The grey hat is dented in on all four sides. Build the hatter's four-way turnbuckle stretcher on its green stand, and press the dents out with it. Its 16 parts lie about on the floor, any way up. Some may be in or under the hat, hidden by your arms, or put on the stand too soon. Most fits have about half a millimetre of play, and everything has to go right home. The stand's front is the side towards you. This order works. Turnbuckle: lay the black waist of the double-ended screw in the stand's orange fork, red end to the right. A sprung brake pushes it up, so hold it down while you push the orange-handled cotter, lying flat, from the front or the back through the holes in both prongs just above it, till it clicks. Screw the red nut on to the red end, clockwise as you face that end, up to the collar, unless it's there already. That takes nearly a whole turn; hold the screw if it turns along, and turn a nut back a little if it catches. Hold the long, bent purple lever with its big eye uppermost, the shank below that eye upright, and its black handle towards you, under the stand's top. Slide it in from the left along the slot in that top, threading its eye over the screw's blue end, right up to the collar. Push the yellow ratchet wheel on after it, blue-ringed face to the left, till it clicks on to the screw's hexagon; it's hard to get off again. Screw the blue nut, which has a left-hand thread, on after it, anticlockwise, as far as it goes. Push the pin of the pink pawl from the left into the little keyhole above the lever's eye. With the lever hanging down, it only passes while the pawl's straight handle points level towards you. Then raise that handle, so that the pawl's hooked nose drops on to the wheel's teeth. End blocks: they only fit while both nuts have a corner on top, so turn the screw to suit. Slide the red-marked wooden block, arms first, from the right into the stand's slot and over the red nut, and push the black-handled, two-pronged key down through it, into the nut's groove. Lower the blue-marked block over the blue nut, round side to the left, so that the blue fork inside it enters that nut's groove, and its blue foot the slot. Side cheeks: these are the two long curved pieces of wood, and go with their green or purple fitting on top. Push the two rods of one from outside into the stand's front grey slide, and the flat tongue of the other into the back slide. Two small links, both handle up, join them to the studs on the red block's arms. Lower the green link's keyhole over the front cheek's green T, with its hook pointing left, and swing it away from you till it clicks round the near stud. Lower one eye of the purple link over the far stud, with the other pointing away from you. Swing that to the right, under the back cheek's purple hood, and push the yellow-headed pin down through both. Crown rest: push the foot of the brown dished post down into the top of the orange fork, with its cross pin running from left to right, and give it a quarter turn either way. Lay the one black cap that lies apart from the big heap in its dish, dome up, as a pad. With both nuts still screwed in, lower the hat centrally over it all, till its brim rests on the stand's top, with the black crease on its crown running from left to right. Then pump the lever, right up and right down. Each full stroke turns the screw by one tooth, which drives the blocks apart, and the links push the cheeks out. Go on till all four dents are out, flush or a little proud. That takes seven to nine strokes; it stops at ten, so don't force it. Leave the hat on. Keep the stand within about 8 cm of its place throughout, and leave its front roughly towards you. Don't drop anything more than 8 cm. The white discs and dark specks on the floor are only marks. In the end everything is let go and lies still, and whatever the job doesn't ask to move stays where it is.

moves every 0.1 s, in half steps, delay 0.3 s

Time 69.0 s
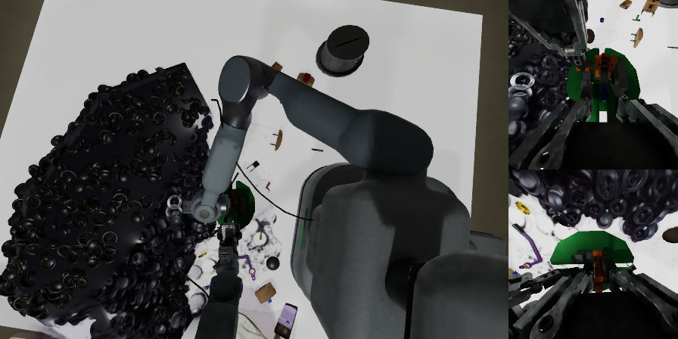C583 R467754249502600501494499600015e497638324 L475753240496571571600501505026e470626134

R506500494
R506500494
R506500494
R506500494
R506500494
R506500494
R506500494
R506500494
R511500495
R515500498498502501490
R515500498
R518500498
R519500500497502499490
R518500498
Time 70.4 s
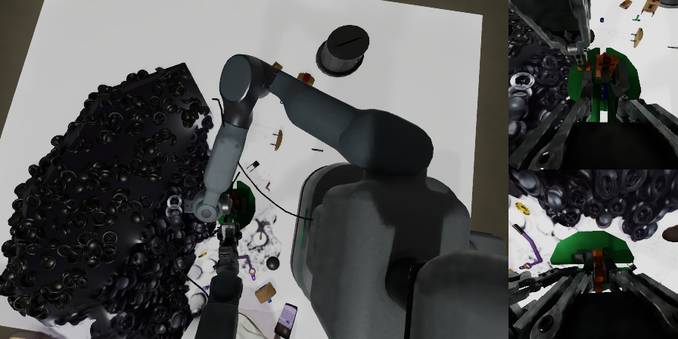C583 R468754250501600501495499600015e497638325 L475753240496571571600501505026e470626134

R511500495
R507500493
R505500492
R505500492
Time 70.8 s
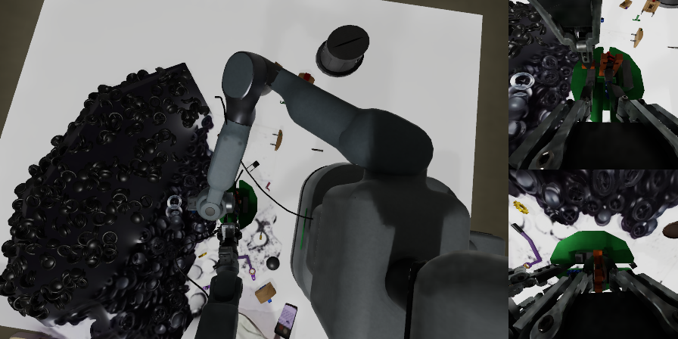C583 R470754251501600500497500600015e498639327 L475753240496571571600501505026e470626134

R505500492
R505500492
R505500492
R506500494
R506500494
R506500494
R506500494
R506500494
R506500494
R511500495
R515500498499502498490
R515500498
R516500499499502498490
R519500500499504498490
R516500499e513516509
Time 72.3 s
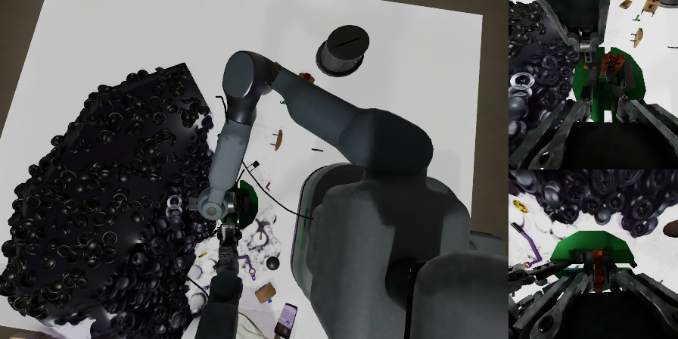C583 R471754251501600500498500600015e499639327 L475753240496571571600501505026e470626134

R512500497e510516505
R507500496
R505500497
R503500498
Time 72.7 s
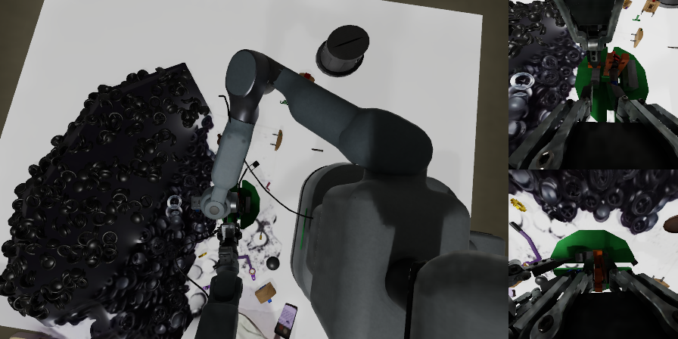C583 R473754251501600500500500600015e500640328 L475753240496571571600501505026e470626134

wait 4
R501500497499500498514
R501500497499500498507
hold
R488498503
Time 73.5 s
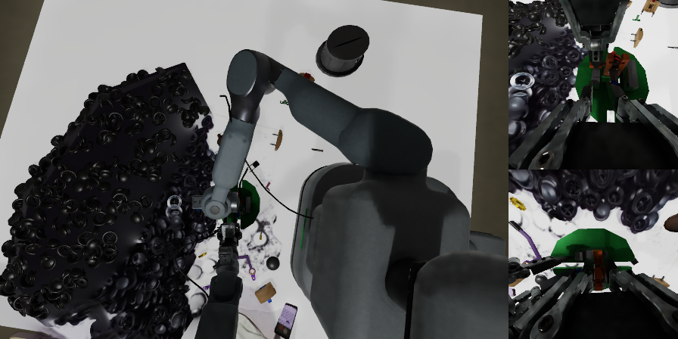C583 R474754251502600500500500600016e501641329 L475753240496571571600501505026e470626134

R488498503
R488498503
R488498503
R488498503
R489498502
R494500502
hold
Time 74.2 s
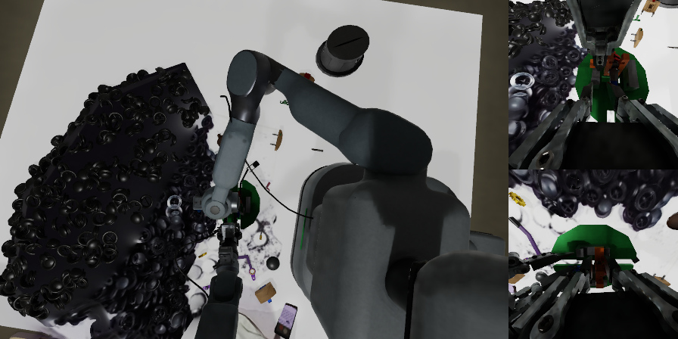C583 R475754250503600499499501600022e501641329 L475753240496571571600501505026e470626134

hold
hold
L512502504512502500500
L522502505522506498500
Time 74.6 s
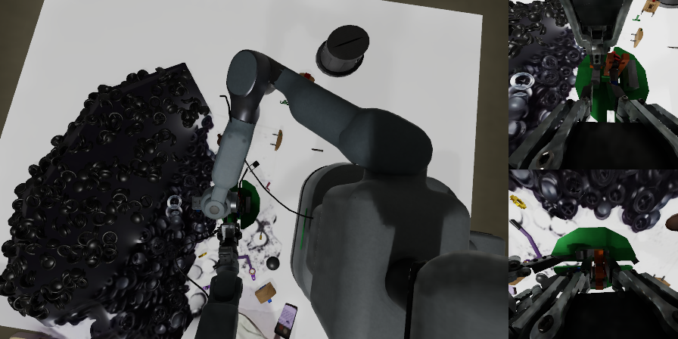C583 R475754251502600499500501600022e501641329 L475753240496571571600501505026e470626133

L521510496519504497500
L506510494510502501500
L506506498509502499500
L508502502513502499500
L509506499514502500500
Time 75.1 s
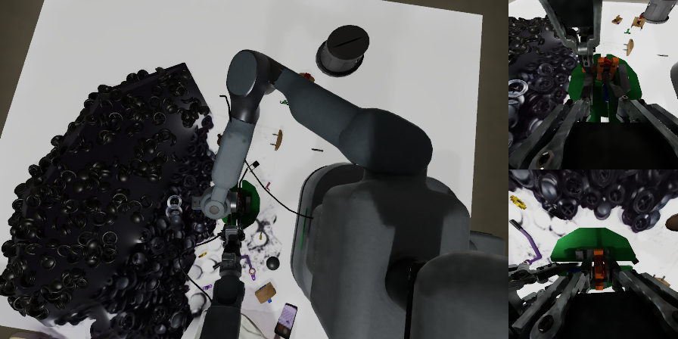C583 R474754251502600500500500600022e501641329 L479753241500561579600499501026e472631131

L509506499513502501500
L507506500512502500500
L503504501507502500500e515522486
L496504498e512514485
